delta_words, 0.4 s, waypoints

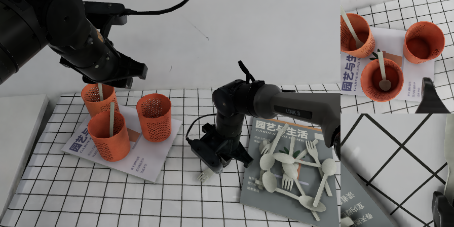R 116 564 338, 2 100 -3, -62 3 78, 8. L -108 301 363, 13 85 50, 96 1 -27, 27. Camera 580, -3 74 67, 100 4 0

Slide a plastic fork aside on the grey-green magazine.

R right 1 up 1 away 1 tipaway 0 open 12 L right 0 tipaway 0 close 1
